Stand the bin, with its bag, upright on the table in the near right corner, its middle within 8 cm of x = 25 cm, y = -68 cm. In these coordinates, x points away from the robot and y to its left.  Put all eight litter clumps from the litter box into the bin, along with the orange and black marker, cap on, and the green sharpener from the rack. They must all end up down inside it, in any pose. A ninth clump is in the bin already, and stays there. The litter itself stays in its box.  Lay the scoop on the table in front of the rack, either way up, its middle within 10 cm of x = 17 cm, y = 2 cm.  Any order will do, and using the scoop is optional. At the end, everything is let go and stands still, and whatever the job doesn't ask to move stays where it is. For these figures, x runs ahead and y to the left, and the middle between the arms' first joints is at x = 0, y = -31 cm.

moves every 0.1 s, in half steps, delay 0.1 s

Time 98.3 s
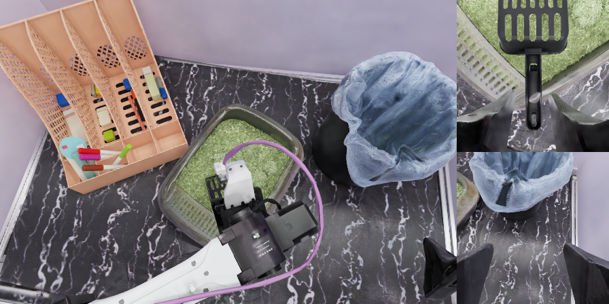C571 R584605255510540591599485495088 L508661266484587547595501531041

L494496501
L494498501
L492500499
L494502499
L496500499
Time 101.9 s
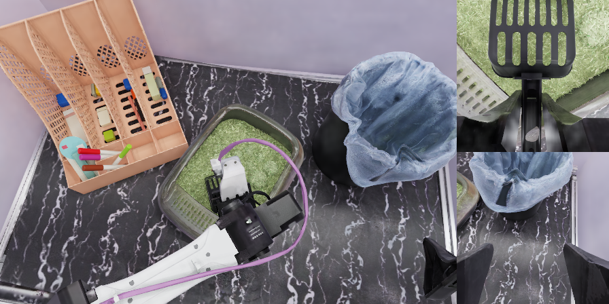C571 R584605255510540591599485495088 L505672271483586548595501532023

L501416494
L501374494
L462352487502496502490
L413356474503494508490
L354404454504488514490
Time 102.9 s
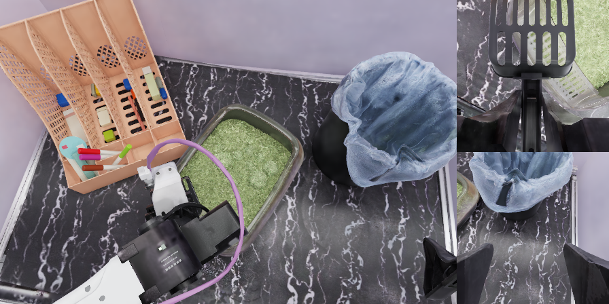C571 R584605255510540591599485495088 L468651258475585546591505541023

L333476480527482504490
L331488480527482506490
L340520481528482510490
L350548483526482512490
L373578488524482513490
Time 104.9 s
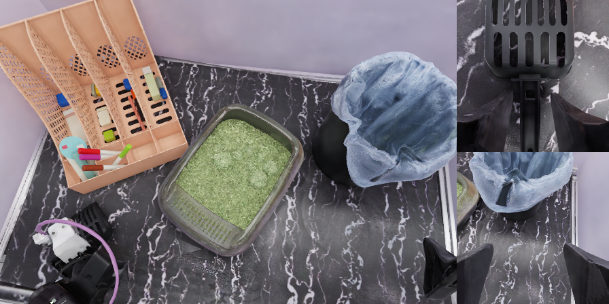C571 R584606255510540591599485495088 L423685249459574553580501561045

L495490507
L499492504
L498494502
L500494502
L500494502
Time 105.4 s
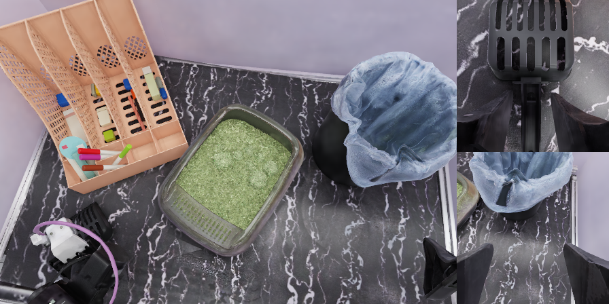C571 R584606255510540591599485495088 L422684249458573554579501561045

L502494502
L502496502
hold
hold
hold
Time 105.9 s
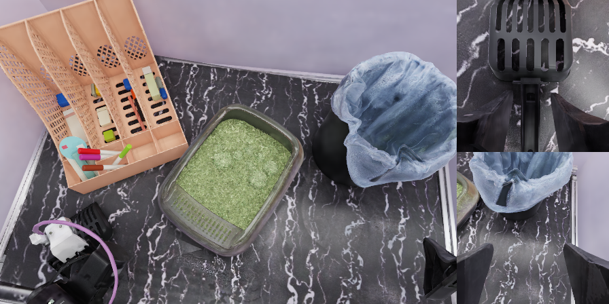C571 R584606255510540591599485495088 L422684249457573554579501561045

R494500513498498500500 L501476504
R486500526498496502500 L499452506
R478502542496494503500 L499412522500502498500
R471494551497494505500 L496392531498504500500
R465480568499494506500 L501396561490512499488
R461470580503494506500 L508412584484520498488
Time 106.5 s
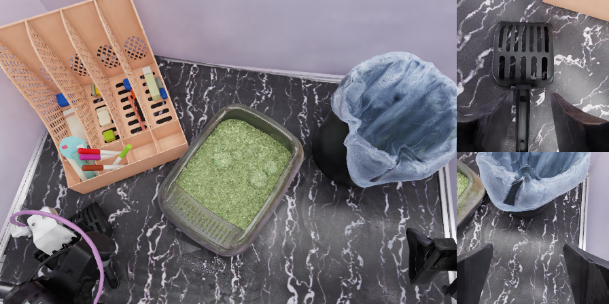C571 R580610261504547588599488502088 L422665257457570558578496563043

R452470598501492508500 L518440609477526497480
R445476609499492510500 L531460627475534496489
R442474618499492510500 L542462639478538491481
R441474620499490510500 L546452649486538486488
R439474620500490512500 L541458658490536485486
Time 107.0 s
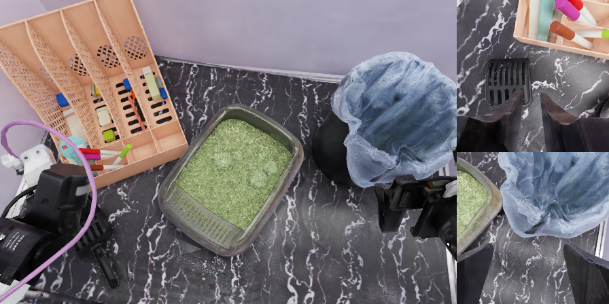C571 R568610284493553585599493512088 L423651285464577553585504553012

R436476618498488512500 L535476657488534486493
R439486612494486511500 L517524643484530486490
R445498607489484510500 L503560631484526486495
R461510591485482508500 L495580604486520486500
R473518577485480506500 L495580592492516487500
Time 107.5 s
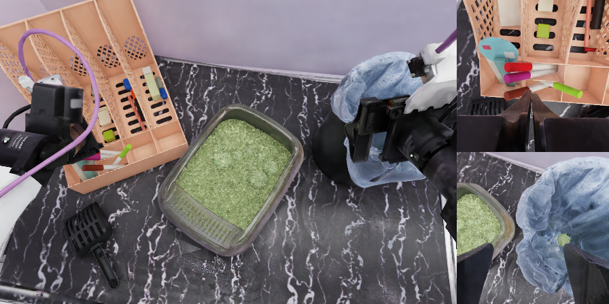C571 R560609307486555582598497519088 L421656309471583547589506545000

R483522551484482504500 L505558576500512488500
R491520534486482502500 L509538565504512487500
R495510511490488499500 L515518548508510489500
R500502498494492499500 L515506536508508489500
R500498488496494499500 L518502528509506491500
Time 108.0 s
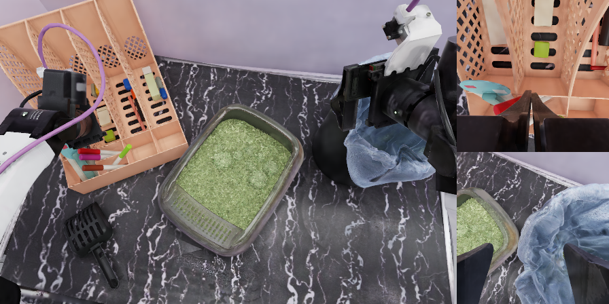C571 R558614317479561577597501526088 L419664316474585545591506542000

R499494490 L520502523507506491500
R499490494 L517504522507506491500
R499486496 L517504522507506491500
R500488498 L517506518505504491500
R500490498 L512504512503502493500
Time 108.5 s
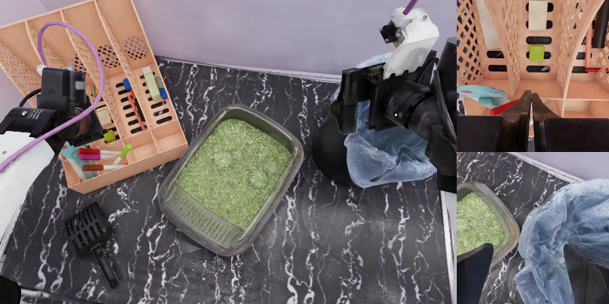C571 R558613315478561576596501528088 L420664319478585547592502540000

L507502507
L503498504
hold
hold
hold
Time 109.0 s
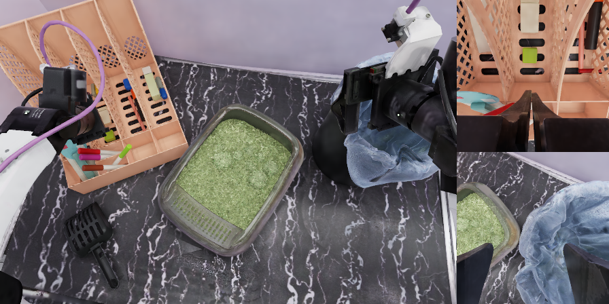C571 R558613315477561576596501529088 L421664320479585548592500539000

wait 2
R500524500494500499500
R500546500485500496500
R498576498477500493500
R498604498466500491500
R498610498466500489500
R501602496468502488500
R499584492472502488500
R497570490476500489500
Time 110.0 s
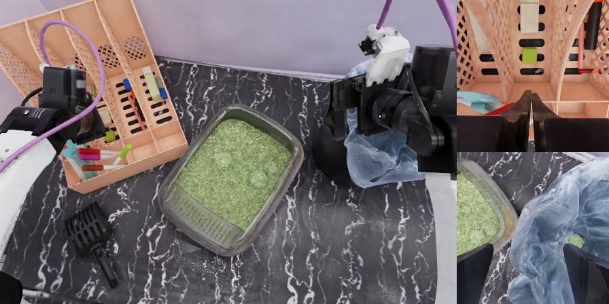C571 R559630315480575563596503528088 L421664320479585548592500539000

R495560493480500491500
R495554495482500490500
R497536494487500492500
R495524495491500493500
R495514495495500495500
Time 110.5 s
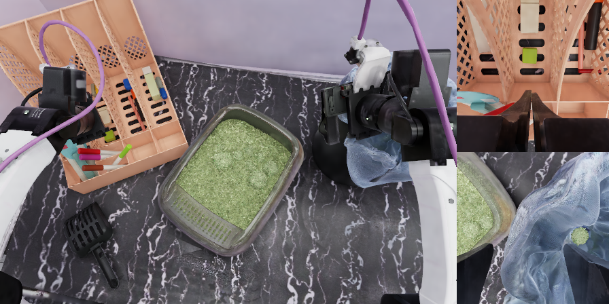C571 R559637315481580557596503528088 L421664320479585548592500539000

R495510495495500495500
R495510495
R495510495
R495510497
R498510498
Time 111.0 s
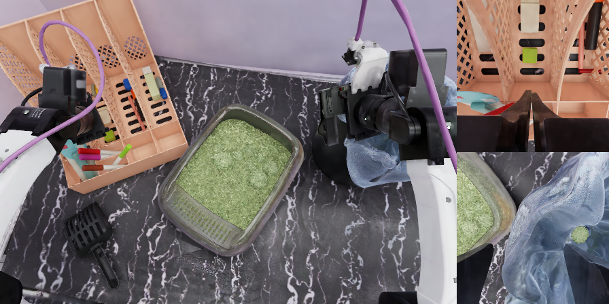C571 R558637314482581556596501529088 L421664320479585548592500539000

R500508500
R502506502
hold
R500496502
R500494500
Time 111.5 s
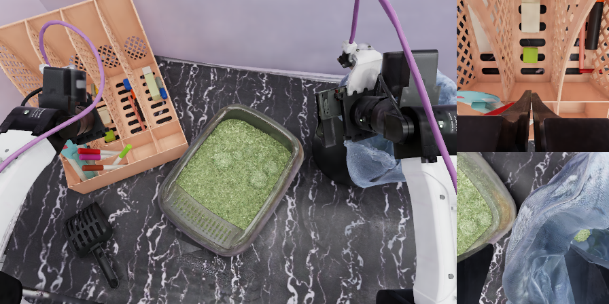C571 R558639314483582554596501528088 L421664319479585548592501540000

R500494500
hold
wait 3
R500496500502500500460
R500496500502500500460
R500498500502500500460
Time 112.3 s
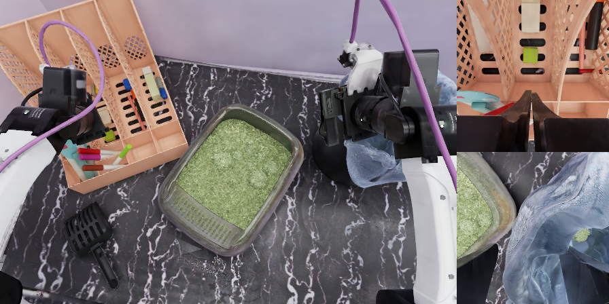C571 R558639314483582555596501528047 L421664319479585548592501540000

R500498500502500500460
R500496500502500502460
R500488502504500501471
R496490499503500504483
R495496497499502504483
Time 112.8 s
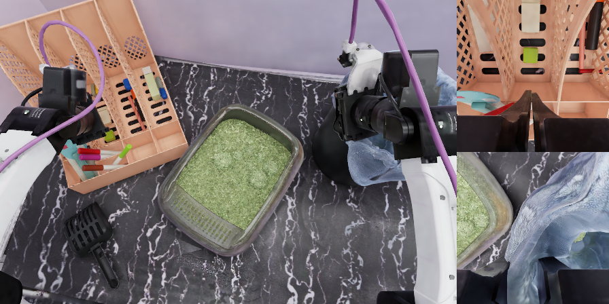C571 R559638315485581556596498529018 L421664319479585548592501540000

R495500495497502505483
R495500495
R495500495
R495500495
R495502495
R497504494
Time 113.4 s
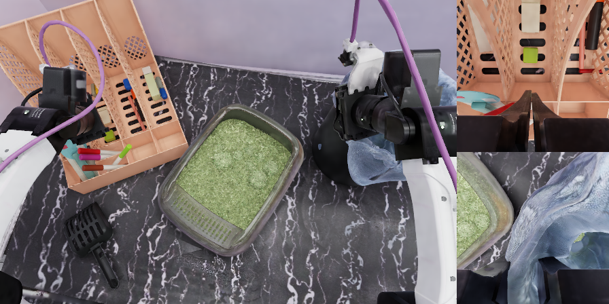C571 R558637315484581557596499528017 L421664319479585548592501540000

R499506496
R499506496
R499508496
R500508500
R500510502
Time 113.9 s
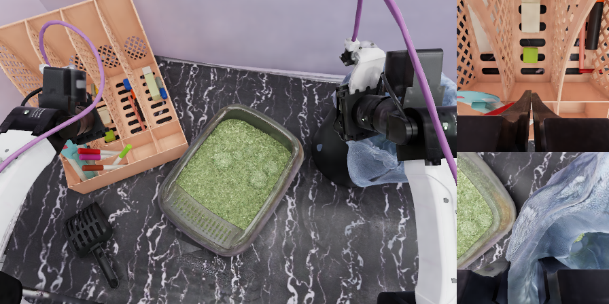C571 R558637314483581556596500528017 L421664319479585548592501540000

R500510502
R500510502
R500508502
R503508492
R504508483
R507508465
R509500452
R513492434
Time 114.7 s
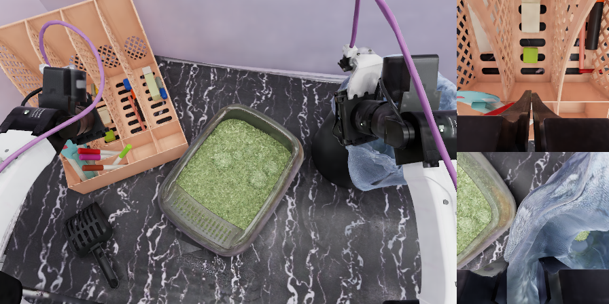C571 R558640310484583554596501528019 L421664319479585548592501540000

R515486421
R518486404
R523484396506498501490
R529486391506500499490
R531486390508498499490
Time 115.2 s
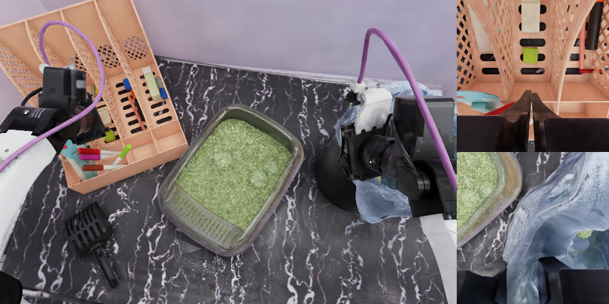C571 R560639291483583553596502528018 L421664319479585548592501540000

R531488392508498499490
R531492392508498499490
R529492393506498497490
R529496391506496497490
R526498389504496497490
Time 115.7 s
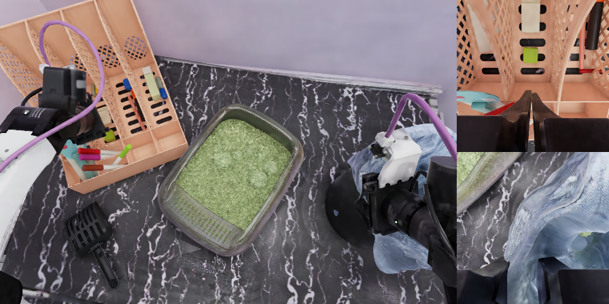C571 R565637270483581556596502526018 L421664319479585548592501540000

R527504383501494496490
R525506383499494496490
R525510383497494494490
R523512394495494495490
R520516404495494495490
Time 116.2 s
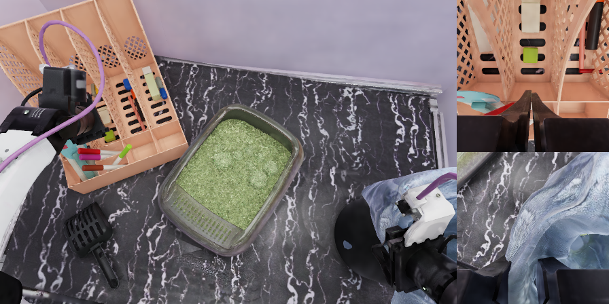C571 R569635250483579558597502526017 L421664319479585548592501540000

R515516423493494495490
R513518437495494497490
R509518452493494497490
R508518460495494497490
R507516463495494495490
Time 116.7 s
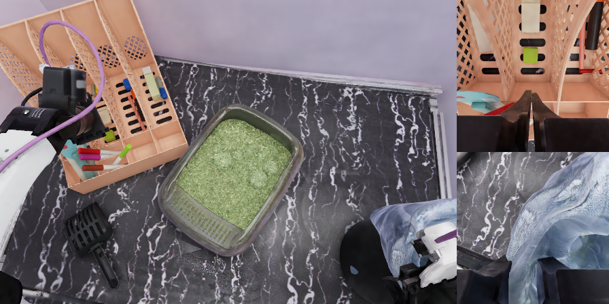C571 R571635240483579558597502526017 L421664319479585548592501540000

R509518462495494495490
R508518469495496497490
R507518477493496497490
R506518483493496497490
R504518485493496497490
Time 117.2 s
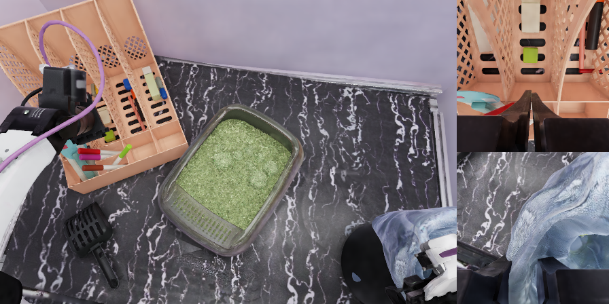C571 R571635237482579558596502527017 L421664319479585548592501540000

R504518487493496497490
R504518487495496497490
R504516487495498497490
R503512490
R501506494
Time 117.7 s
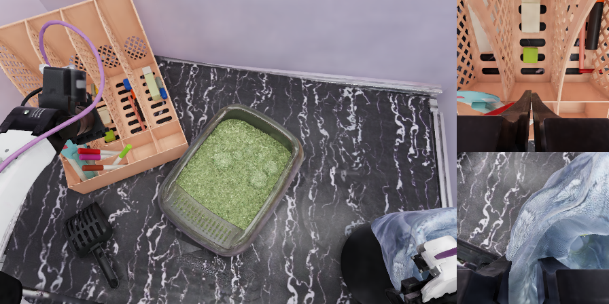C571 R572636236482580557596500529017 L421664319479585548592501540000

R501506496
R502504498
R502504498
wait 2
R502502498498502500540
R502502498498502500540
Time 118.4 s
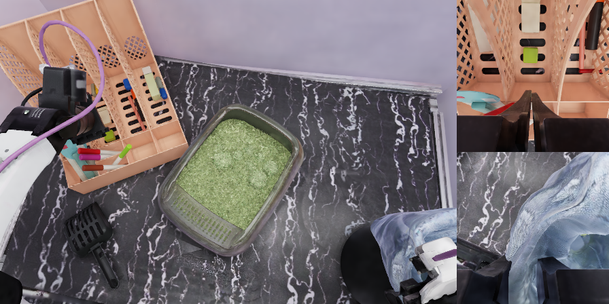C571 R571637235482581556596501529020 L421664319479585548592501540000

R502500502500500500540
R504488516508498497517
R505484520511496494513
R505484520511496494507
R505484520511496494500
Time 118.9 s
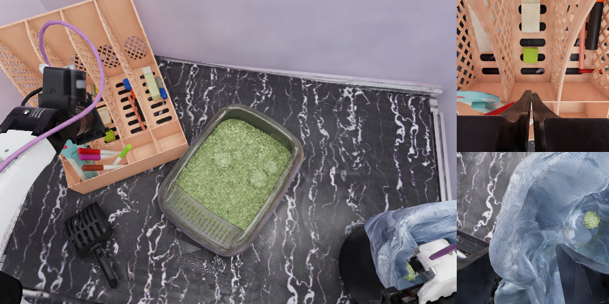C571 R571639233482583553596504527070 L421664319479585548592501540000

R505484518511496494500
R504486516510498497500
R504462512512498498500
R501438508514498500500
R499400504519498503500
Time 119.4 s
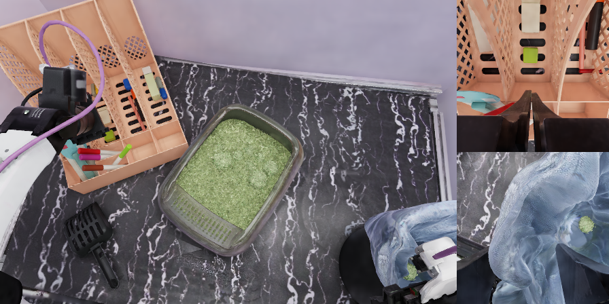C571 R572634236483580558596500527070 L421664319479585548592501540000

R495382495515498508500
R478374501512492510500
R461376510508484513500
R428432545498470512500
R402484575492458513500
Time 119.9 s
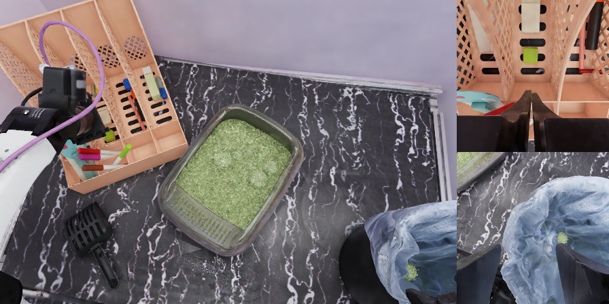C571 R572606243482568571595494530070 L421664319479585548592501540000

R385534598485454510500
R389544615489456510500
R395530626499458506500
R396518632505458507500
R394514633507456507500
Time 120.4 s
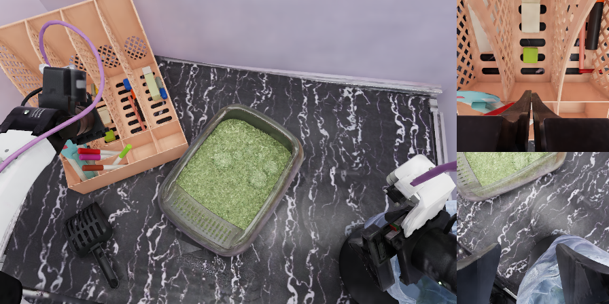C571 R549616268459574553580501560070 L421664319479585548592501540000

R391518629507452507500
R397546614505456505500
R403568599505462505500
R423586568503474506492
R439586553505482505492
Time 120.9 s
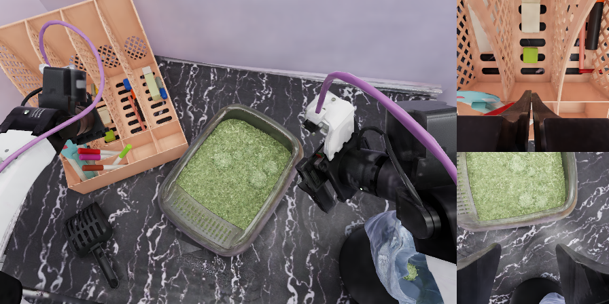C571 R534629289448573544566502575065 L421664319479585548592501540000

R457572535505488505492
R466560527503492506500
R474538516503494506500
R479524507501494504500
R483514496499496504500
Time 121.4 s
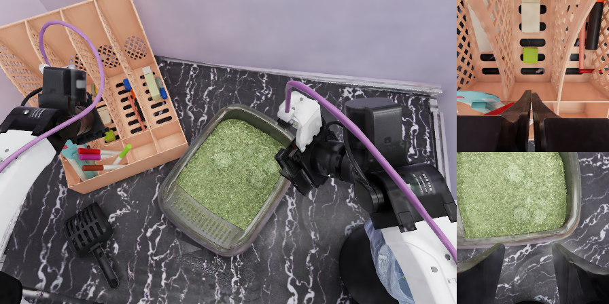C571 R531636294447571545564500577060 L421664319479585548592501540000

R483512492497496505500
R484514490494496503500
R486516488494496503500
R488514488494496503500
R492512489494496503500
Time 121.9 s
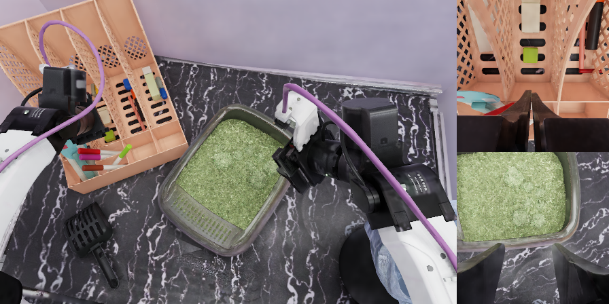C571 R529637294446571545563500577060 L421664319479585548592501540000

R495504495
hold
hold
hold
hold
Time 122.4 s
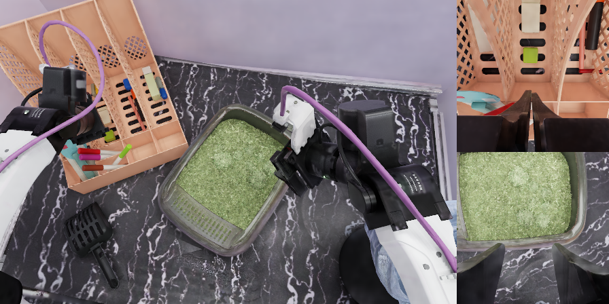C571 R528638293444571543562501578060 L421664319479585548592501540000

hold
R485508508
R468518517500496498500
R436532532502492498508
R412538547506490497508
R386540567512488496513
R374542579514488496508
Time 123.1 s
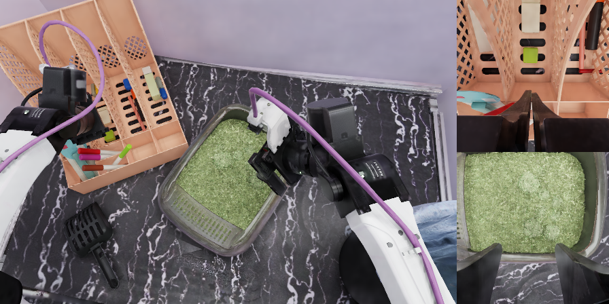C571 R515647297441573535555504583070 L421664319479585548592501540000

R377548585513488494511
R386556579511490492507
R429562557505496491505
R466566533498502488500
R502544512494506489500
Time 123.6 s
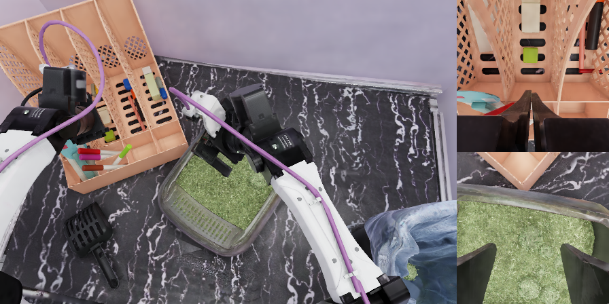C571 R492662308439573531545500589081 L421664319479585548592501540000

R512512510499506490500
R516490512503506493500
R514482512505506495500
R516486510503506495500
R515488508503506495500
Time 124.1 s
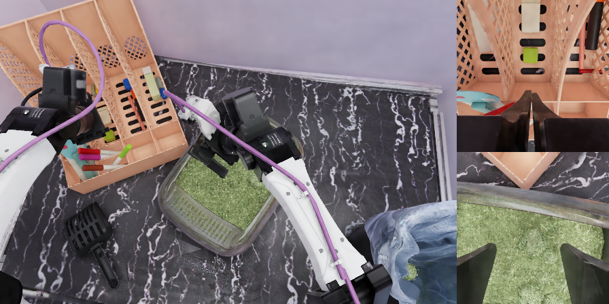C571 R492665309441575530546501589081 L421664319479585548592501540000

R513488508503506495500
R509492505
R505490503
R502492502
R500492500
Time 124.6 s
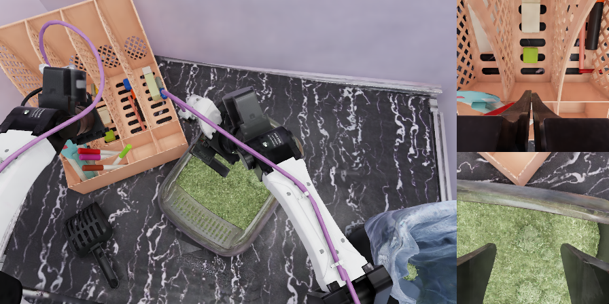C571 R493664310443576532548499588081 L421664319479585548592501540000

R498494500
R498494498
R498494498
R498494500
R500494500
R500494500
R500496500
R498496498
R498496500
R498496498
R504524499498498500500
R508552497495500497500
R510584497493498497500
R510600499493498497500
R505586507
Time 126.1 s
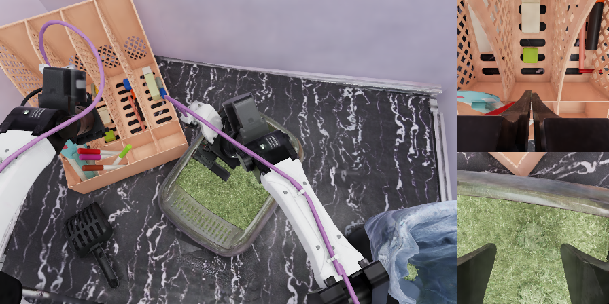C571 R495675307445579528548503588081 L421664319479585548592501540000

R502576512
R500560514505498503500
R500554512
R500536512
R501532510
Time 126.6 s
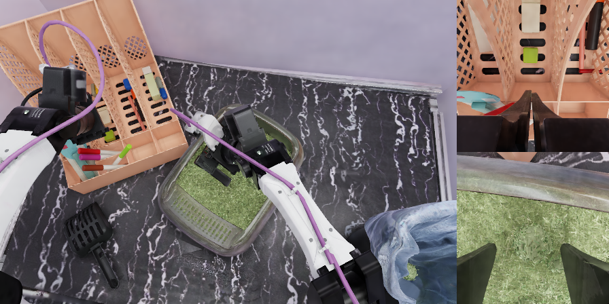C571 R494682308445578529548502588081 L421664319479585548592501540000

R503532506
R504534501
R506534499
R506534499
R504530497
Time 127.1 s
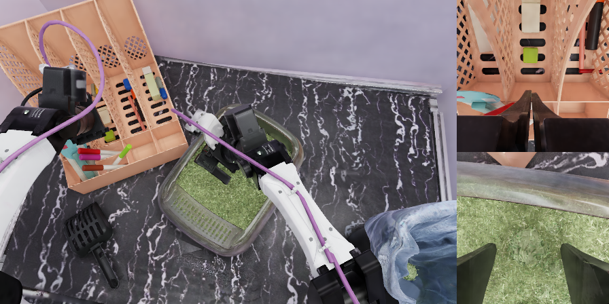C571 R495683309444577530549501587081 L421664319479585548592501540000

R502524498
R499514496
R497506496
R499506496
R499506496
